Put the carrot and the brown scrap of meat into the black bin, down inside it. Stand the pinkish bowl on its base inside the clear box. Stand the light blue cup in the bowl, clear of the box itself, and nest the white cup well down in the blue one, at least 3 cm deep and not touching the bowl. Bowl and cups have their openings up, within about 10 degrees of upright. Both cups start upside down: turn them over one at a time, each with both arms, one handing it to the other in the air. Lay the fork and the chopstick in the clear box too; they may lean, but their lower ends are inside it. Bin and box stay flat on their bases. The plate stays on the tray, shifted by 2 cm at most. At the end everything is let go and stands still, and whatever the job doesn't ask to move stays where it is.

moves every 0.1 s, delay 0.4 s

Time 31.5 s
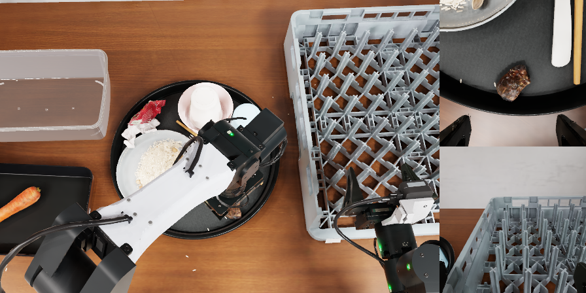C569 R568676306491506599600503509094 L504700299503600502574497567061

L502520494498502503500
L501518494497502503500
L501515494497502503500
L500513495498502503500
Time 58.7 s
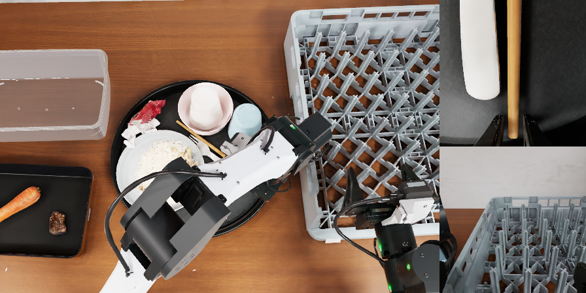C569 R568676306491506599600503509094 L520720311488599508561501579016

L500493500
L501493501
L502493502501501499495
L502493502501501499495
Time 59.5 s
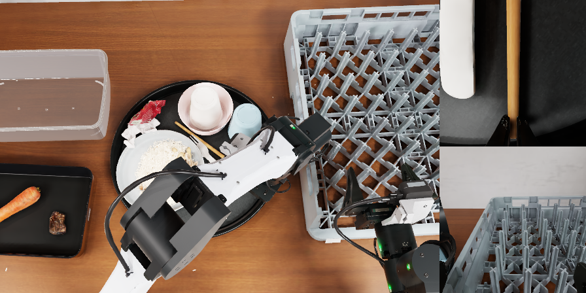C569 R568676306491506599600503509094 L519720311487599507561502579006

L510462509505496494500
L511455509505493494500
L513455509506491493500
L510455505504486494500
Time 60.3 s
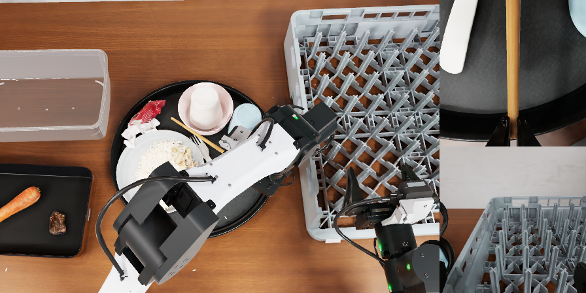C569 R568676306491506599600503509094 L520709311488599507556501583006

L475468524509489494500
L466483525508493497500
L470492518505497500500
L470494517505499501500
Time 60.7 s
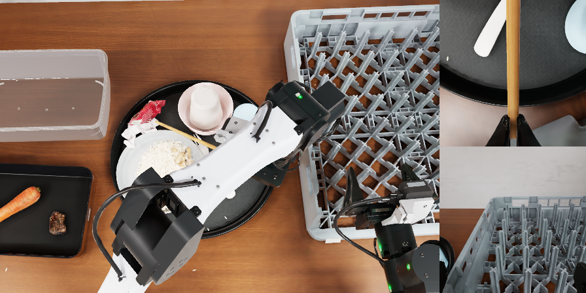C569 R568676306491506599600503509094 L518693311488599505541500591006

L468492520507499500500
L462489523508498500500
L470489518507499500500
L470491517506499500500
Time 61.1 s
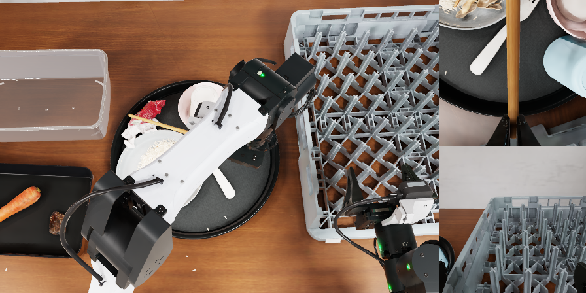C569 R568676306491506599600503509094 L508687317492599509532494595006

L467495517506499500500
L460496521506498500500
L471495515504499500500
L472496514505500500500
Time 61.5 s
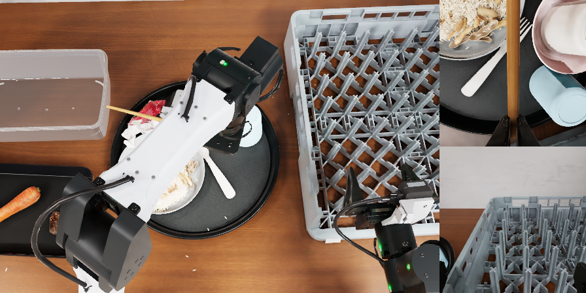C569 R568676306491506599600503509094 L499684323494599514527488595006

L469499515505500500500
L461499517506498500500
L469498513504499500500
L471498512504500499500
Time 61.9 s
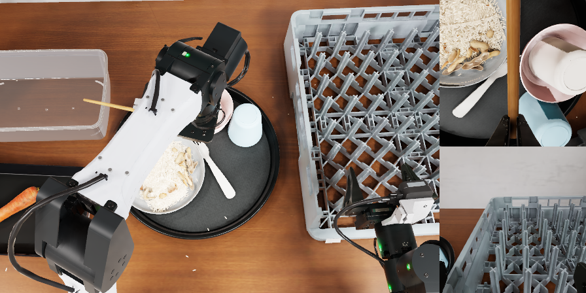C569 R568676306491506599600503509094 L488684329495598518523483596006

L469498514506500499500
L462498517506499498500
L472497511504500499500
L474498511504500498500
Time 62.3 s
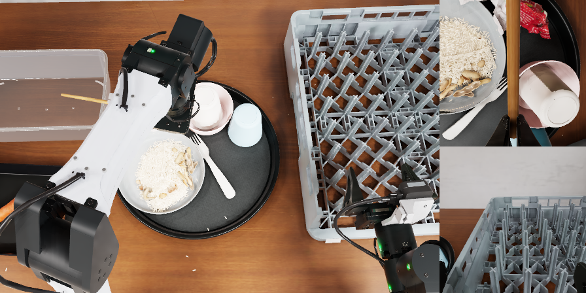C569 R568676306491506599600503509094 L478684334494597522519479596006

L472498513505500497500
L464498516506499497500
L473498512505500498500
L475498511505501498500
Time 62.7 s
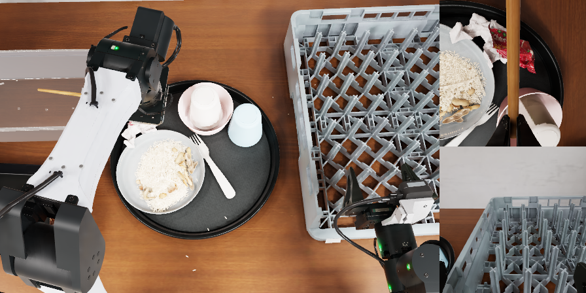C569 R568676306491506599600503509094 L466684339495596527514473595006

L472497513505500498500
L464497516506499498500
L473498513505500498500
L475499515505500498500
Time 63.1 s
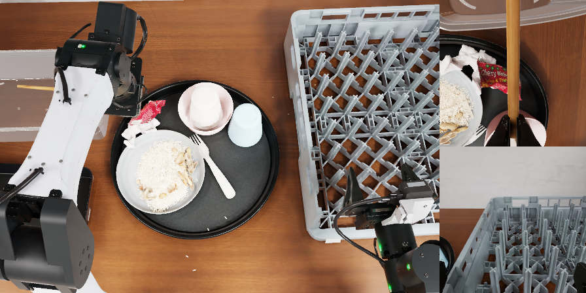C569 R568676306491506599600503509094 L456684344496595532509469595006

L473501517505500497500
L464502521505499497500
L473504518504500498500
L477510522504500498500
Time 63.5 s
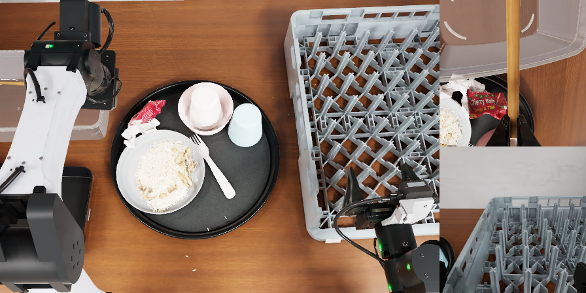C569 R568676306491506599600503509094 L444683348497593537505463593006

L478515526506500498500
L471521529506499497500
L479517520503500498500
L490525517
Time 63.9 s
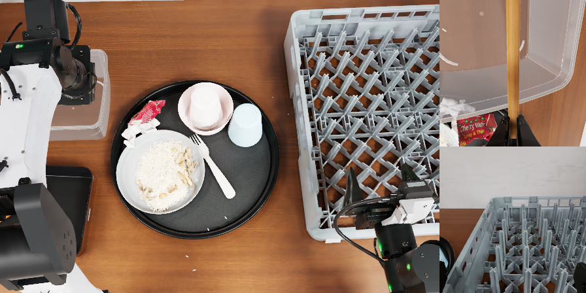C569 R568676306491506599600503509094 L434684352497591541500459591006

L498530520502503499500
L499541521
L500540511497502499500
L502543507496502499500
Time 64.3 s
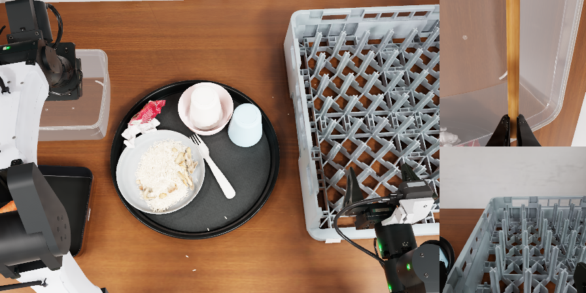C569 R568676306491506599600503509094 L426689358498589545497455589006

L503539509
L504539509
L505537505496501499500
L505534503496501499500
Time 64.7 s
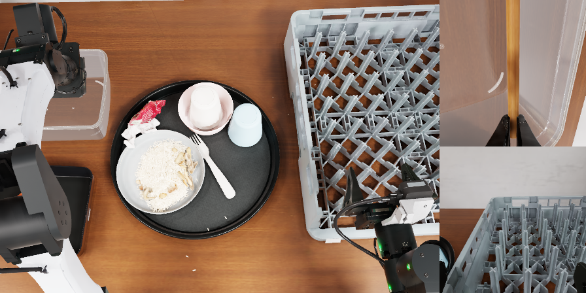C569 R568676306491506599600503509094 L425697364498588548497452588006

L504529504
L503527503
L503524502
L504523501
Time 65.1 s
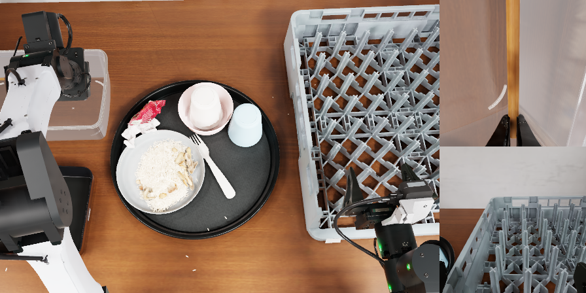C569 R568676306491506599600503509094 L425705366498588548497452588006

L504522502
L504524501
L504525501
L504524500497501499500
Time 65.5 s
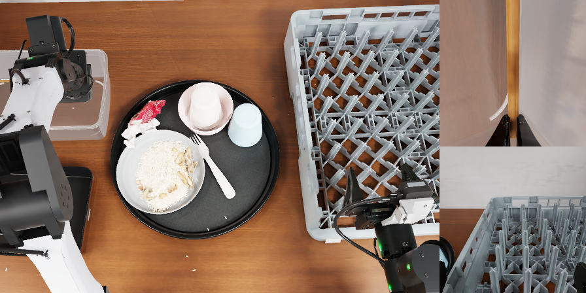C569 R568676306491506599600503509094 L425708367498588548497452588006

L504520500
L504517500
L504515500498501500516
L504515500498501500516
